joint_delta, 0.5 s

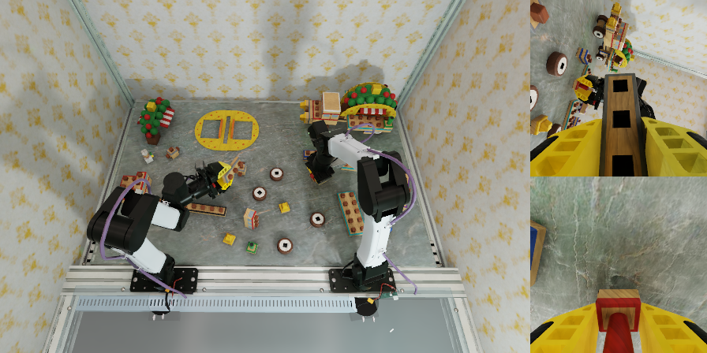R joints 16 113 78 -50 -1 79, 361 -189 31, 8 4 -100, -88 -47 -9, 31. L joints -11 93 16 73 40 -109, 308 113 149, 58 -82 -4, 31 17 94, 31. Camera -165 3 954, 49 -1 -87, 0 -100 1

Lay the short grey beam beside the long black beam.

R490525491481513504469 L500500500500500500469
